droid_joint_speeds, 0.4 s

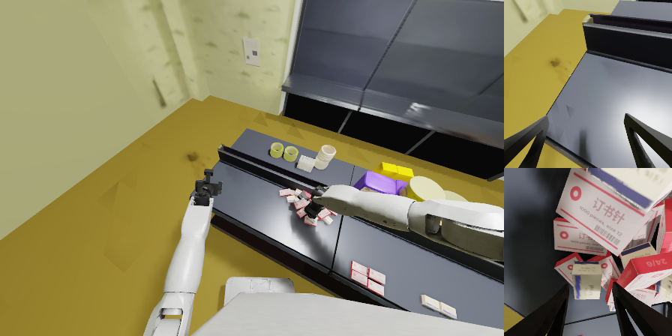R joints -54 -43 103 75 -71 -54 -3, 482 -277 63, -7 -9 -99, 67 -74 2, 50. L joints -4 8 0 -88 0 32 0, 605 295 177, 79 7 -61, -2 -99 -14, 89. Torso joints -76. Base. Camera 158 60 955, 58 1 -82, 2 -100 0

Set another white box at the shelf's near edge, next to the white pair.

[0.11, 0.05, -0.05, -0.13, 0.13, 0.01, 0.10, 0.50, 0.00, 0.00, 0.00, 0.00, 0.00, 0.00, 0.00, 0.01, 0.000, 0.000, 0.000, 0.000]
